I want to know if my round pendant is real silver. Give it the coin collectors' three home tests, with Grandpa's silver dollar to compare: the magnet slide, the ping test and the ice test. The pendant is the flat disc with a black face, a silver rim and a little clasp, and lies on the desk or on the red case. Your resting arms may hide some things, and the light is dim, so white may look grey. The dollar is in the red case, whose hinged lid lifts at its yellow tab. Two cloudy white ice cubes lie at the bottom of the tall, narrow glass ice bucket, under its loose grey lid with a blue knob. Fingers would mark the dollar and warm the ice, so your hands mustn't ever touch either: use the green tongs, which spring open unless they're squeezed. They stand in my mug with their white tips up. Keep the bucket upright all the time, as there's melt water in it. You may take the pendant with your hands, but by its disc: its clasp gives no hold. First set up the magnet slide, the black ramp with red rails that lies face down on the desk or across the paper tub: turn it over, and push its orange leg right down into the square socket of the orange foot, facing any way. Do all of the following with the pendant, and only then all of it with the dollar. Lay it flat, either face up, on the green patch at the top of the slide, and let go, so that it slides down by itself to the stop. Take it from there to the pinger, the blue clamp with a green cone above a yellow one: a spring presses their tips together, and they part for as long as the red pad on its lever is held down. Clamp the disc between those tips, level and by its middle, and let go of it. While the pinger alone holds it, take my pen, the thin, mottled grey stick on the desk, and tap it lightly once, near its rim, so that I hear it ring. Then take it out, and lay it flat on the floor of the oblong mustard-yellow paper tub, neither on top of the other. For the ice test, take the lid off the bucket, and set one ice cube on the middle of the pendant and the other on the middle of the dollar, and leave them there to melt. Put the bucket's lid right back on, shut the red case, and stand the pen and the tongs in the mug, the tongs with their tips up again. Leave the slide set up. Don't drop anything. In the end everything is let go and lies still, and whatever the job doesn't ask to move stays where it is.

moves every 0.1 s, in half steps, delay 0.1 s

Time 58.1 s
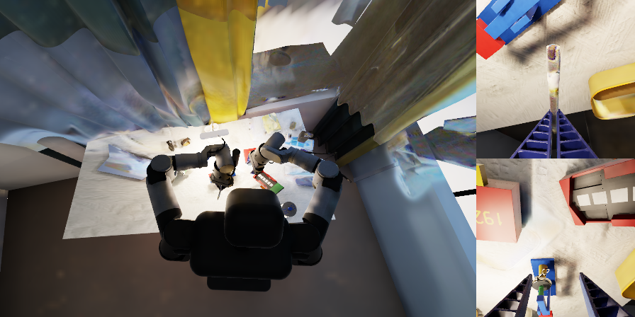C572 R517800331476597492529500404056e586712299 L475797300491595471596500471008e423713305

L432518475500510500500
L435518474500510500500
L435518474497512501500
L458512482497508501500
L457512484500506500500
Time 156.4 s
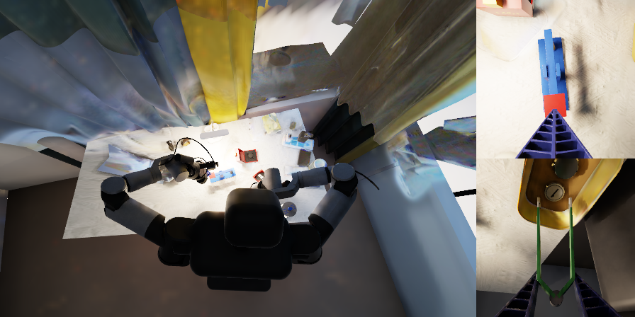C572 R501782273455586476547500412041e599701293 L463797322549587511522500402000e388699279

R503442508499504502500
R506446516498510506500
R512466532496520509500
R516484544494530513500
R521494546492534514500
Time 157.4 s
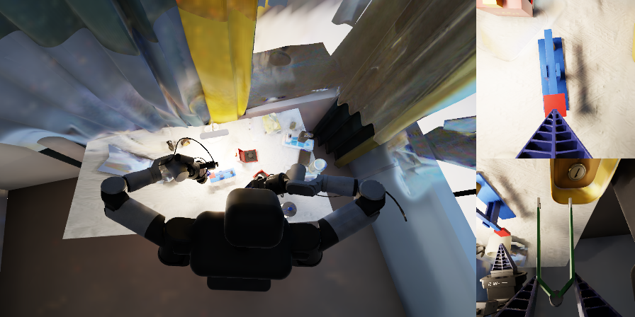C572 R508768290434574492507496400041e616693275 L463797322549587511522500402000e388699279

R523496552490534513500
R523494552492534514500
R522496551492534514500
R522496551493534512500
R524494550493534512500
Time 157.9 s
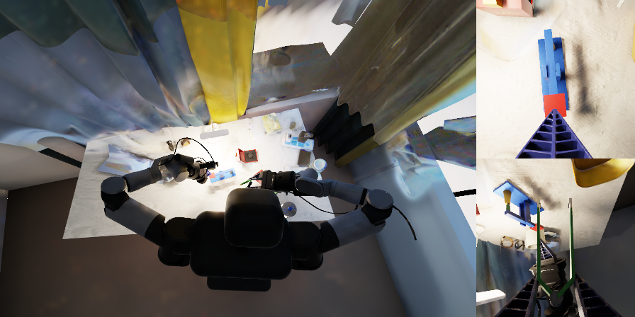C572 R513766304425565509478487403041e620694266 L463797322549587511522500402000e388699279

R524494550492534514500
R523496552492534514500
R523496552492534514500
R524496550493534512500
R525496548491534511500
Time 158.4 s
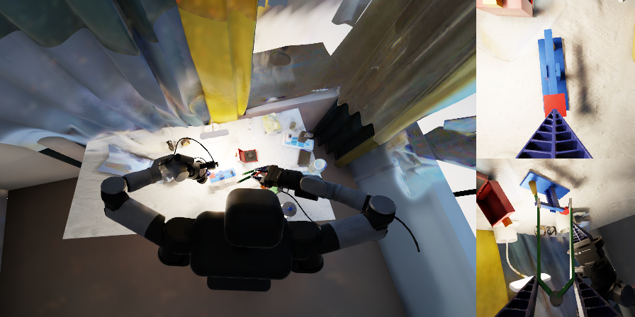C572 R519764317423556529451475416041e622695261 L463797322549587511522500402000e388699279

R524498545489534510500
R522500544489534510500
R521500542488532508500
R522502540485532504500
R522504540484532502500e483462534
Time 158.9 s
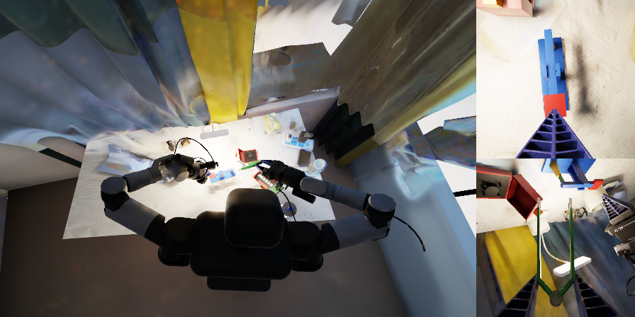C572 R525764330430554547430462439041e622693263 L463797322549587511522500402000e388699279

R521506537485532500500
R520508535485530500500
R520508535484530502500
R521506537484530502500
R521506537485530500500
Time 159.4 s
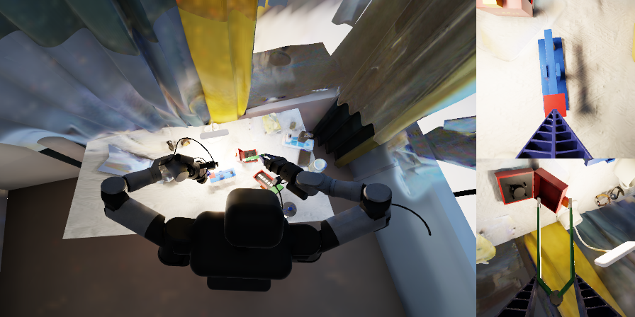C572 R532766341446561557416454470041e617686271 L463797322549587511522500402000e388699279

R522506540485532500509
R522506540483532499500
R524506541483532499500e482500527
R523504543486530498500e483506525
R518506538487532501500
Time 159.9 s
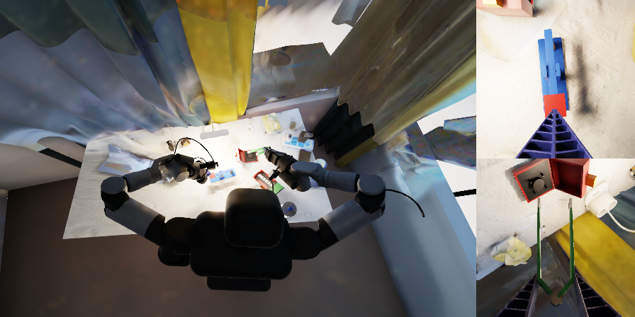C572 R539769351464571560412452505041e611683279 L463797322549587511522500402000e389699279

R517504536487532499500
R517506527486532496500 L524498489500504496506
R516506522487532494500 L552494477500508491506
R511506514490528493500 L566492468498510488507
R507504509492524494500e475512526 L566492468498510488506
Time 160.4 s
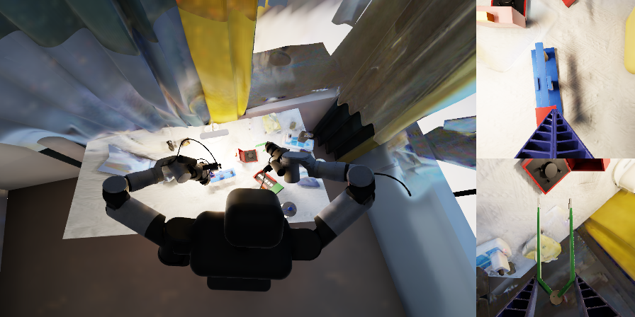C572 R544772357485580558417458537041e604682287 L470797319553585509518499402003e389701281

R505506504492520494500e477516523 L566492470500510491500
R501504503496512498500 L538494482500506496500
R502504501497512497500 L539494480501506494506
R506508496494518493500 L553494473500508491506
R502506496492520492500 L569492462498512488500
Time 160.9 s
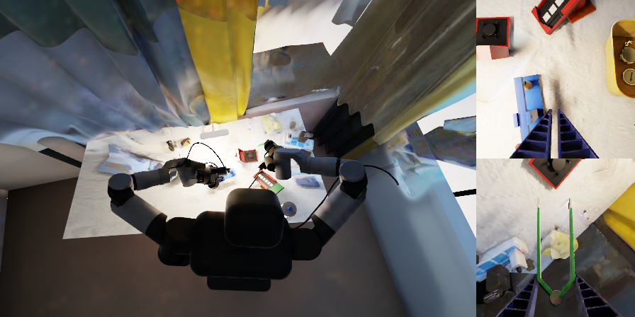C572 R546774357498584554423465553041e598684293 L484795313559581505511498401010e392704284

R500502500495512496500 L543496477499508493500e508528506
R500502500497512497500 L543494477499506493505e511530505
R506506496494518493500 L556494472500508491505
R501506498494518493500 L564492467500510491500
R502502501496514494500e478516515 L543494477499506493500
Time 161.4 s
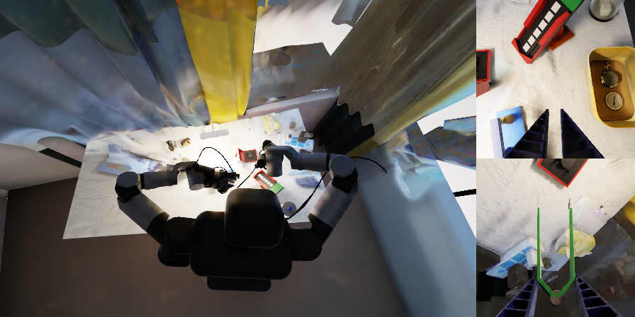C572 R547776356511587548430473566041e590685298 L498793306565576500503497400016e396711287

R502502501495512496500e484516511 L535494480499506493506
R501506498497512497500 L536496483500506496506
R501504498497510497500 L533498484500504496500
R499504497496508498500 L525496487500504496500
R501500503499506497500 L520498489
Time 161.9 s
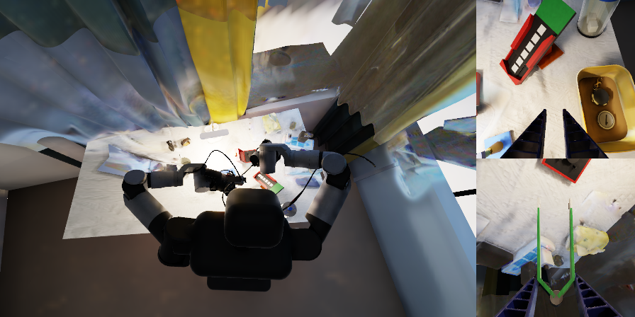C572 R548777355520588543436478574041e585688301 L507791302569572497498497400022e400715290

R500500500499504497500 L517498492499502497500
R500502500498504499500 L514498493
R500502500 L511500494501502498500
R500500500500504500500 L511500496
L509500495499502497500
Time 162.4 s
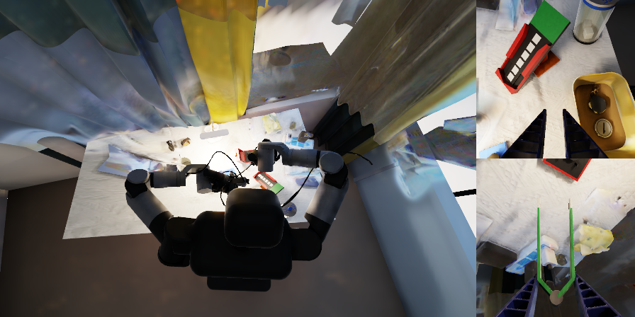C572 R549778355523588542439480576041e584688301 L511791300570571495497497400022e402717291

R498500499498504499500 L509500493
L508502497
L504502495
hold
hold
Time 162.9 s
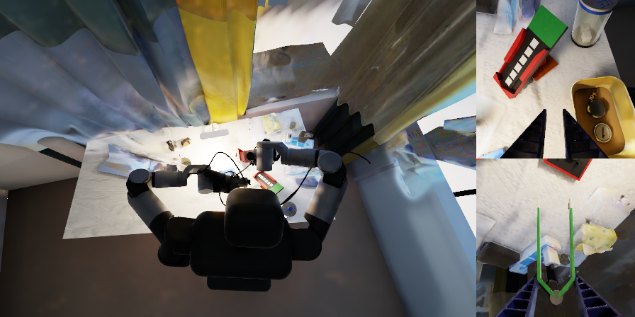C572 R549778355524588540440481578041e582689302 L513791299571570495496497400022e403718292

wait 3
R503504497497510497500 L528496486500506496505
R507508494494518493500 L555492474500510491505
R503510497493520491500 L565490471500510489500
R504506500496514494500 L540496483501506494500
R503506499495514496500 L540496483501506494506
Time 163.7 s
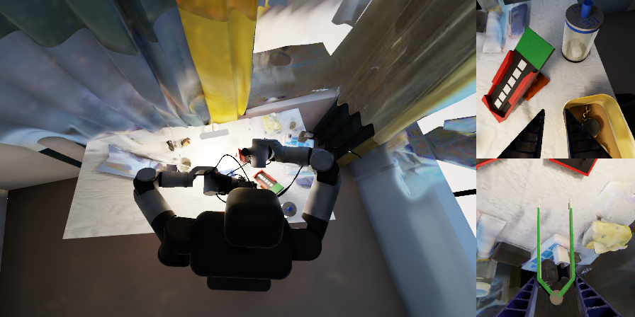C572 R549779354533588533448487585041e576690304 L523789294575566490489497401026e409723294

R507508494494518493500 L553496477500508491506
R504508495492520492500 L564492469498510490500
R505506498495514496500 L540496483500506496500
R507506499496514494500 L540496483501506494505e530526502
R509510493492518492500 L553496477501508492505e539532501
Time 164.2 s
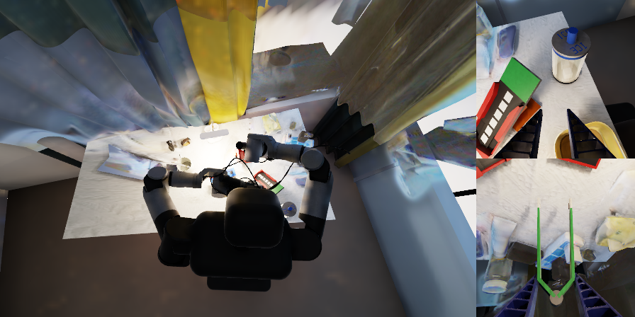C572 R550781353541588524461494592041e569693306 L535787288578560484482497402033e417728296

R507512494492520492500 L565492471500508491500
R507508499496514494500 L542496483501506494500
R503516499497508497500 L536496487501506494505
R505524498497506497500 L540498483499506493505
R506526496 L541496481498506495500
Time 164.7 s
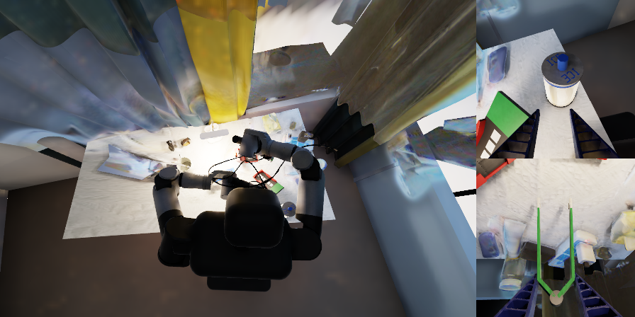C572 R551784352548587514472500596041e562697307 L548785282581554479476499403039e427734297

R505522498498504499500 L530500487499504497500
R503516499 L524500491502504496500
R503514499 L518500493
R503512499 L516500494501502498500
R503512499e491500500 L513500495
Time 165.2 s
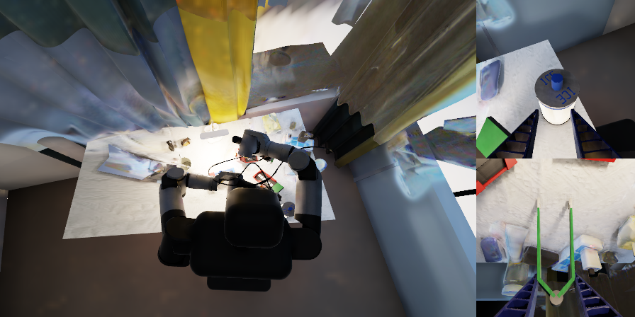C572 R551788351549587512474501597041e560700307 L555784278582551476472500404041e433736297

R502510501 L511502496
R504506502 L510502498500502500500
R502506501 L508500497
R502506501 L507500499501502498500
R502508501 L508500497
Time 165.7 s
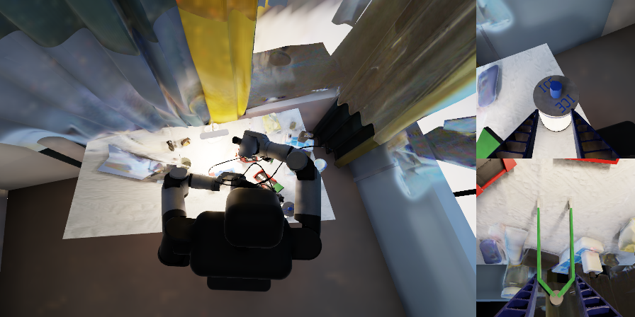C572 R552789351549587512474501597041e559700307 L558784277583550475471500404041e436737298

R502508501 L507504499
R501508498 L503502499
R501508498
R499506497
R499506497
R499506497
R499506497
R499506497
R499506497
R499506497
R499506497
R499506497
R498506499
R498506499
R501504498
R501504498
R501504498
R500504500
R500504500500500500514 L515510496
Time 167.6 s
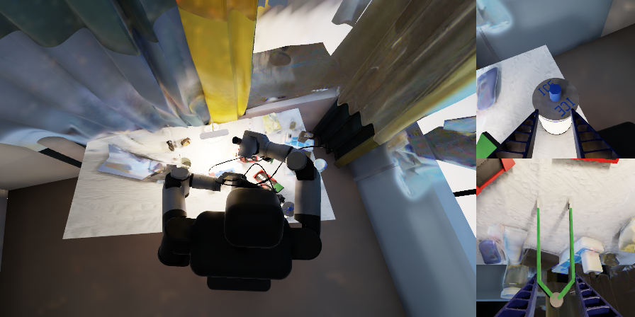C572 R552790352549586512474501597041e559701307 L559784277583550474470500404041e437738298

R500504500 L528520490
R503502499500500500494 L537526485498500499493
R503500499500500500487 L541528485498500499493
R503500499501500498492 L535524489500500500491
L527518492500500500495
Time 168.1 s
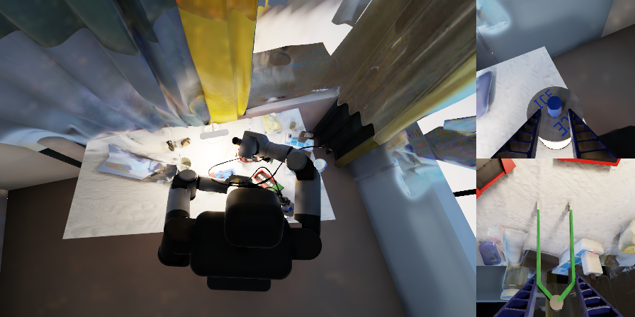C572 R551791351549587512474501597042e559701307 L567789274583550474470500405034e444741296

R502500501500500500511 L515510496498500499467
R502500501500500500511 L503504497498500499469
R504500502500500500507 L500502500500498500482
L500502500500500500482
L499502497499500502482
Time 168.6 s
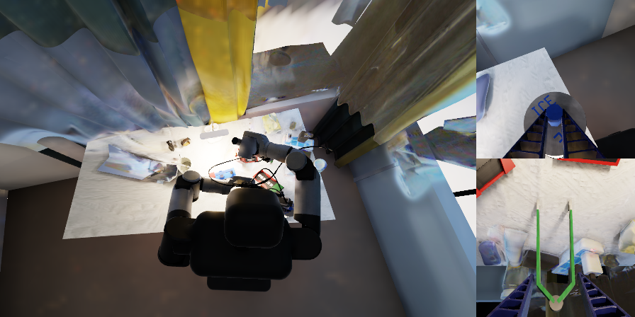C572 R551791351549586513474500597052e559701307 L570791273583549474470500405018e447742295

hold
R502512501500502500500 L500484500
R500524500499506502500 L500468500
R498528499499506502500 L502458501
R500528500499506502500 L503460499
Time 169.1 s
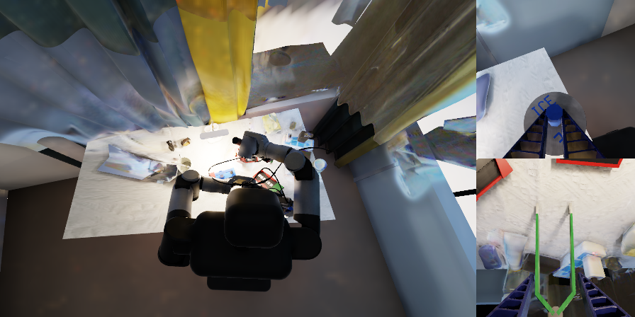C572 R551794352548587511477500597053e558703307 L569788273582551474470499404018e447741296

R500516500499504502482 L503476499
R502504501500502500482 L504488502
R500500500500500500490 L502496501
L502496501
L502496501
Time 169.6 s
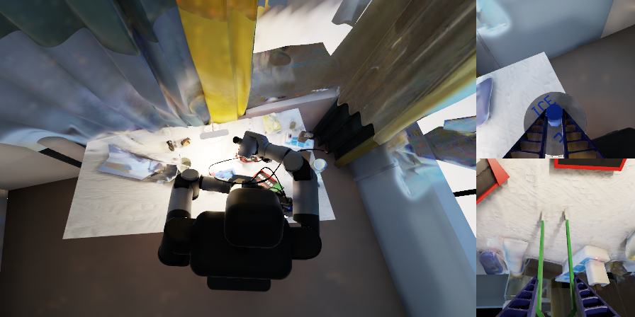C572 R551796352548587510479500598038e557705307 L570784273582550474470500405018e446740296

L502496501
R498474499500500500507 L482492516499492497490
R500446500 L463488530499486497490
R501444494502510501500 L451486538500484500490
R501458478502520501500 L450482539500482500490
R501468478502520501500 L457484534499484497490
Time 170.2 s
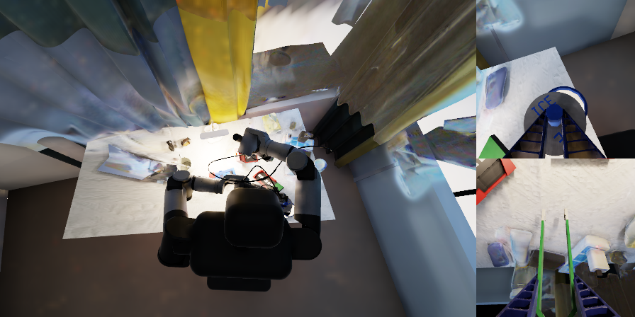C572 R552788350548587507484500599038e559700307 L561782280585551483480500402018e437741295

R502472481502522501500 L453486532499484497490
R501476477502524501500 L448488539498484499490
R503476477502524501500 L448488539498484499490
R504476476502524501500 L450490539501484498490
R502476475502524501500e500472500 L448494540501486498490
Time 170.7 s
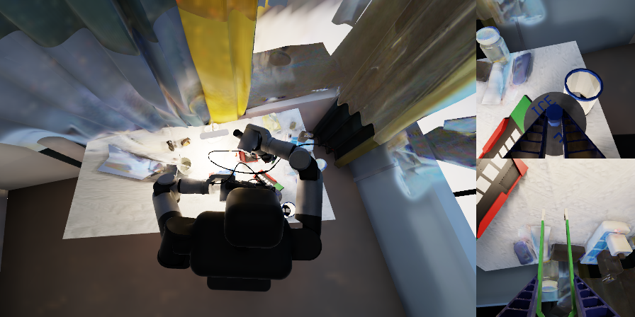C572 R552782343548588498506499600038e560697307 L548780291586550496495500400018e423740290

R502478475502524501500e498468499 L448496540498486499490
R506474481503524499500 L448496540500486500490
R506476476500524500500 L446496540501488498490
R503476477502524501500 L448496540501488498490
R503476477502526501500 L447498542498486499490
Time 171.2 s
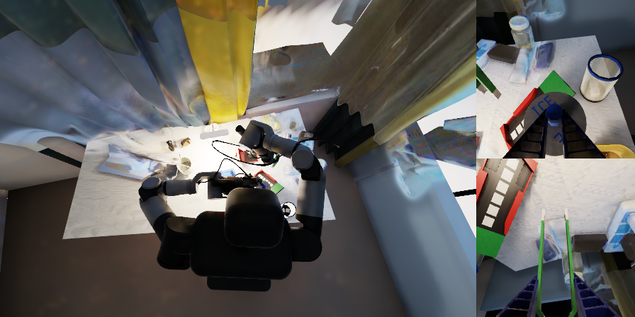C572 R553776336546588488528498596038e562691307 L534780302586550507507500400018e409735286

R502476475502524501500e506470496 L447496542498486499490
R504478476502524501500e506468496 L447498542500488500490
R507476479503524499500 L448498540501486498490
R506478476503524499500 L446500544501484498490e466484472
R504478476500524500500 L448500540500486500490
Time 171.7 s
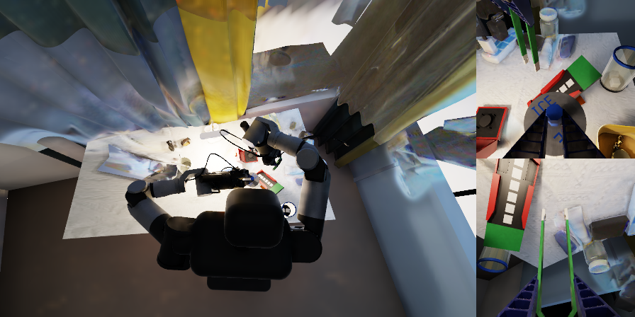C572 R554770330541589479550497587038e565686306 L519779313585550517520500402018e399729281

R504478476500522500500 L447498542500484500490
R502478479502522501500 L443500545500482500490
R501480478502520501500e512474492 L444500543500482500490
R503484484502514501500e507476494 L452500540500484500490
R506488492501510498500 L460500533500486500490
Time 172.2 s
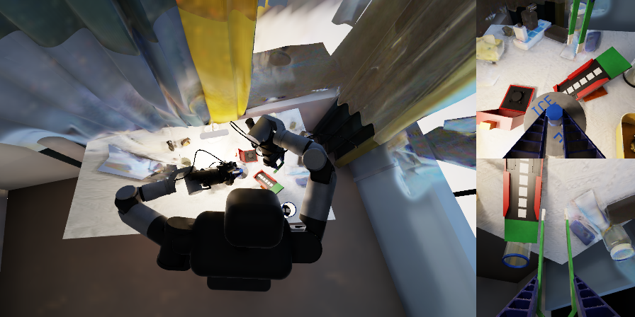C572 R554766324536589472566497575038e569682305 L505779324581550530534500406018e392724275

R501492492500508500500 L467500525500488500490
R501494494500506500500 L476500520501490498490
R502494496500504500500 L482498516501494498490
L483500514500494500490
L485500513
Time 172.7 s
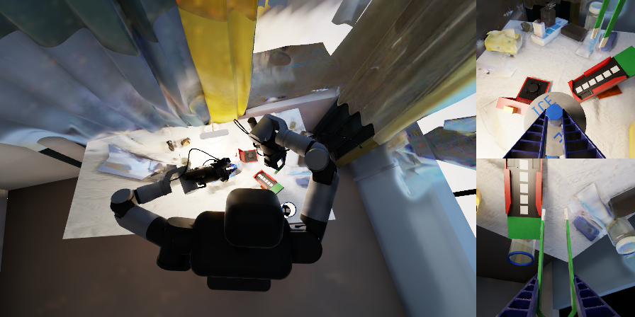C572 R555764322534589470570497571038e570680304 L498779329579550537542500409018e389722272

L490500509500496500490
L490500509
L493498506500496500490
L492500508
L496498505499498497490
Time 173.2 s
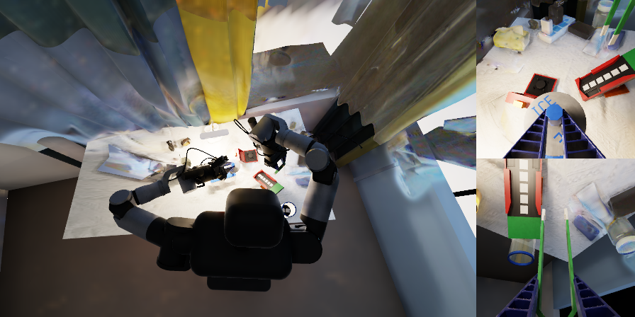C572 R555764322534589470570497571038e570680304 L495780331577550539545500411018e389721271

L493500506
L494500504
Le501508494
Le501510494
hold
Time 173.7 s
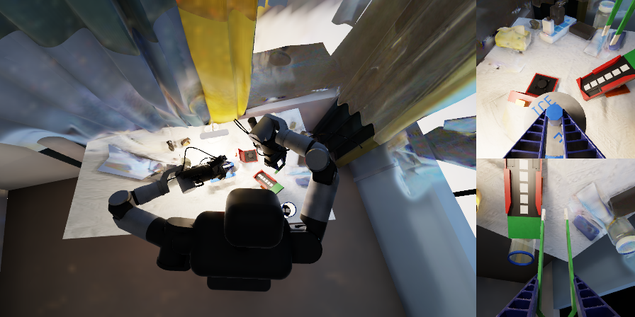C572 R555764322534589470570497571038e570680304 L494779332577550539546500411018e388721270

hold
hold
R502500496500510500500
R501498494500520500500
R503498493498530499500
R504498491498534499500
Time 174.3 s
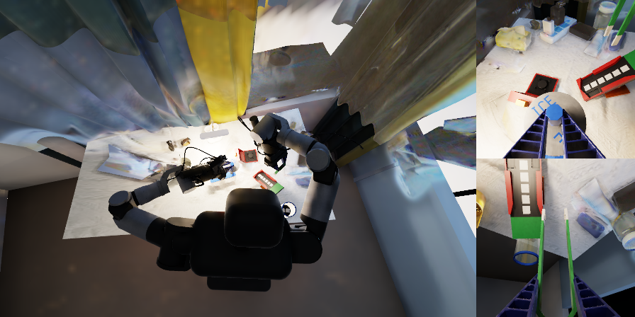C572 R555763321531589467577497564038e571680304 L494779332577550540546500411018e388722270

R506498492498536499500
R507498490497538501500
R507498490497540501500
R507498490498538499500
R507498490498538499500
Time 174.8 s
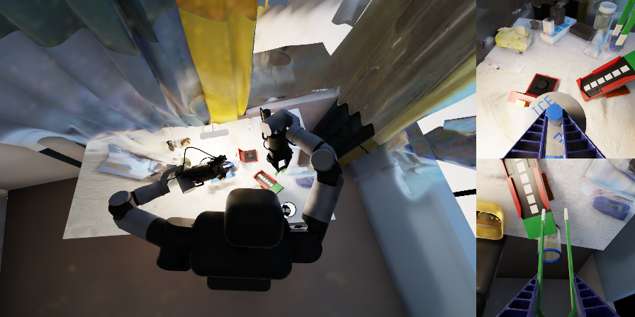C572 R555762318518588456594498534038e576682303 L494779332577550540546500411018e388722270

R507498490498538499500
R506498492498538499500
R504498491497538501500
R507500490497538501500
R507500488498538499500
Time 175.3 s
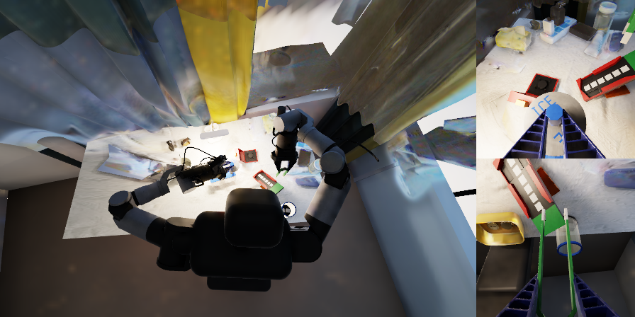C572 R556761315501587451600499499038e584681300 L494779332577550540546500411018e388722270

R505500483498538499500
R505500478498536499500
R506502470498536499500
R508504466499536502500e565502456
R509506460499536502500e569504447
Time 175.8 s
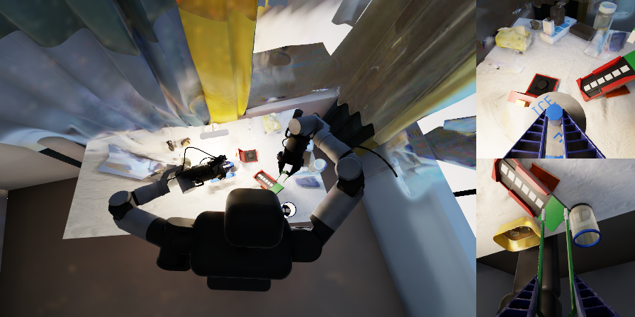C572 R557760310484587453593498464038e596679293 L494779332577550540546499411018e388722270

R506506457502536501500
R507504453502536501500
R508506451499536502500
R509508449499536502500
R506506450500536500500
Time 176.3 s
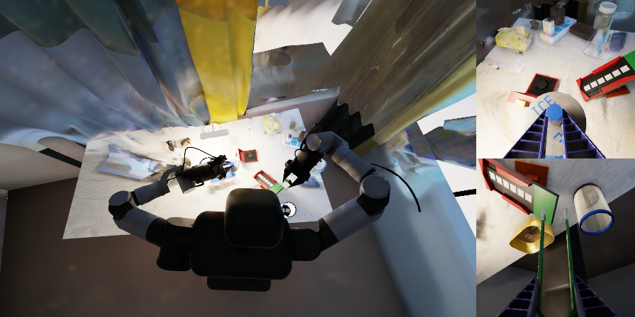C572 R559761299468587463575499434038e612678276 L494779332577550540546499411018e388722270

R506506450500536500500
R508506451500536500500e537500414
R511508450500536500500
R508506451501536503500
R507506453499536502500
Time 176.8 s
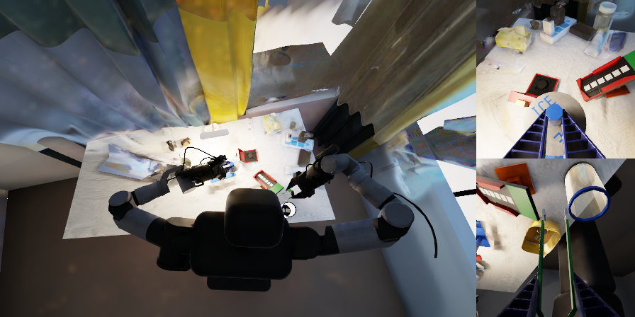C572 R561762287457587477548500412038e621676254 L494779332577550540546499411018e388722270

R506506457500532500500
R505504469500520500500
R503504473500516500500
R505504478500518500500
R502504479500516500500
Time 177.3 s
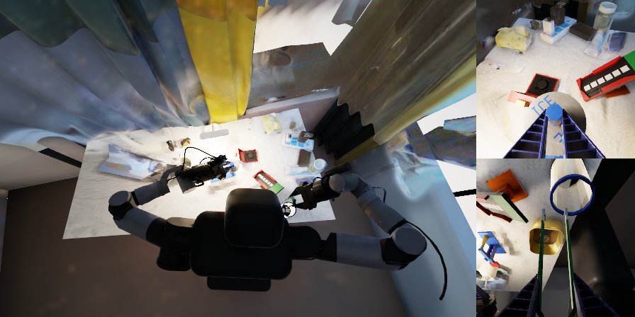C572 R563763279452587488526501403038e622673236 L494779332577550540546500411018e388722270

R503504484500512500500
R502504486498508499500
R503504488498508499500
R503502488500510500500
R504502486500512500500e489482476
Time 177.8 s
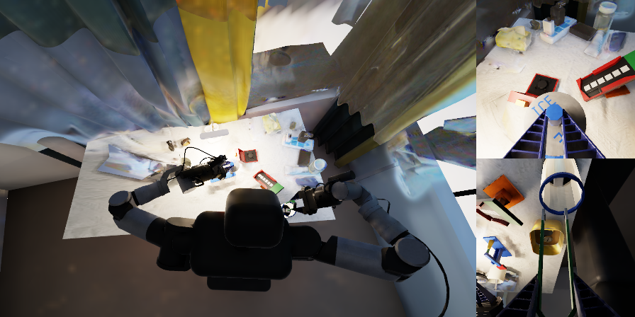C572 R563763276451587493516501401038e621672228 L494779332577550540546500411018e388722270

R502504490500508500500e490482487
R501502494
hold
hold
hold
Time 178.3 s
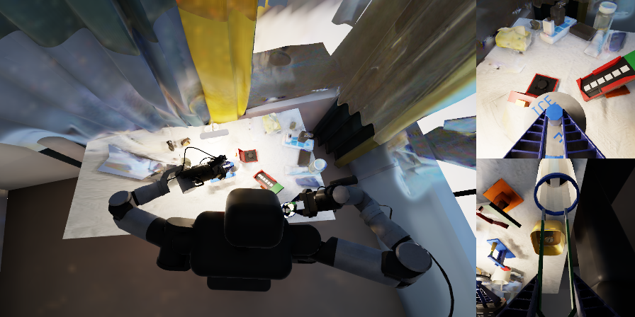C572 R564763274451587495511501401038e620670226 L494779332577550540546500411018e388722270

R501522498
R501542498500502500500
R502560496
R503566497
R504552495
R504542495
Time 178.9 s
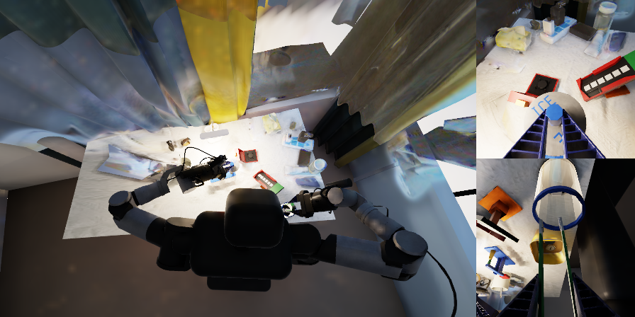C572 R563775274451587496510502401038e622672232 L494779332577550540546500411018e388722270

R506540496
R506536496
R505530498
R503522497
R504520495
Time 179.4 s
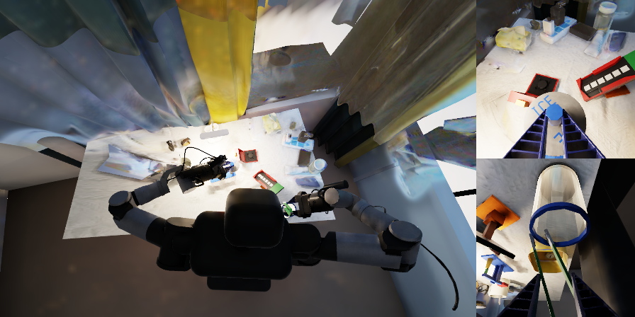C572 R563783274451587496510502401038e623675238 L494779332577550540546500411018e388722270

R504518495
R505518493
R504518495
R503518497
R502514496
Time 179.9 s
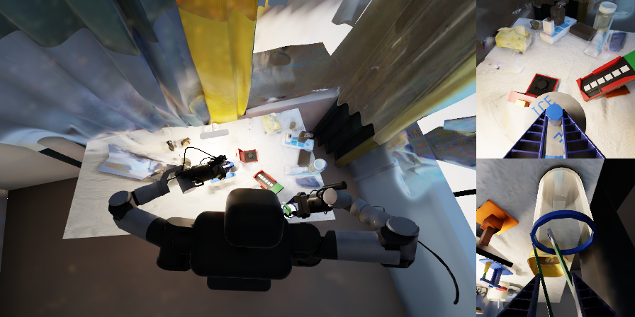C572 R563787274451587496510502401038e623676241 L494779332577550540546500411018e388722270

R502508494
R504506495
R504504495
R504504495
R504504495
R503504497
R502502496
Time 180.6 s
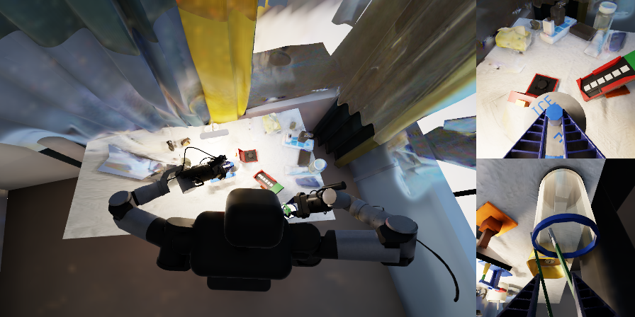C572 R563788274451587496510501401038e624677242 L494779332577550540546500411018e388722270

R502502496
R502502496
R502502496
R502502496
R502502496
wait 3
R503510499
R503516499
R503516499
R502514501
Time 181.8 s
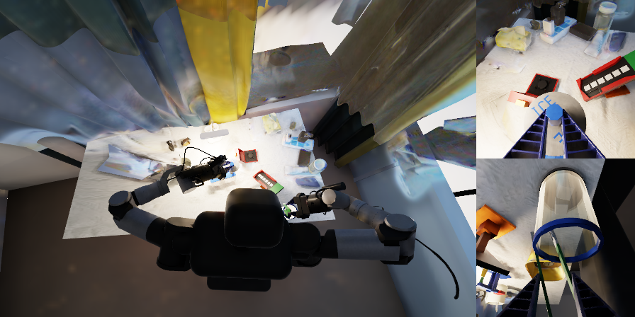C572 R564790274451587496510501401038e624678243 L494779332577550540546500411018e388722270

R502514501
R502514501
R502514501
R499510502
R499504502
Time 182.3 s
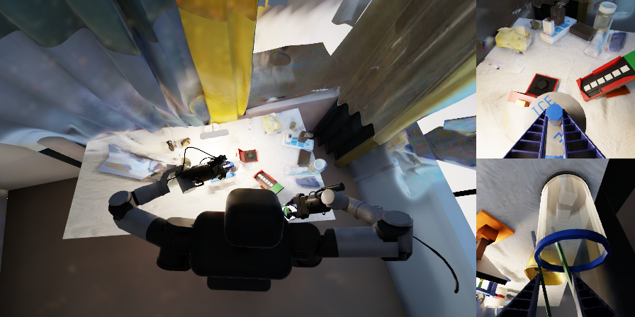C572 R564793273451587496510501401038e624679245 L494779332577550540546500411018e388722270

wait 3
R498498504
R499496506
R499494508
R498492510
R500490509
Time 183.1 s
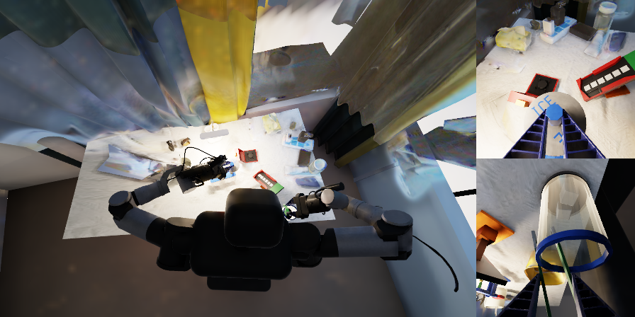C572 R564793274451587495510500401038e624680246 L494779332577550540546500411018e388722270

R501488507
R499486506
R499486506
R499490506
R498496504
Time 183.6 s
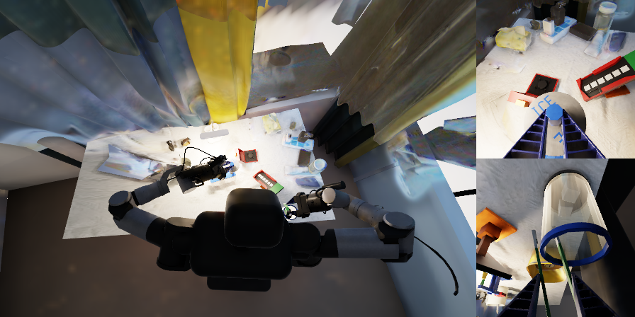C572 R564791275451587495510500401038e624678244 L494779332577550540546500411018e388722270

R497498503
R498498504
R498498504
R498498504
R498498504
R498498504
R498498504
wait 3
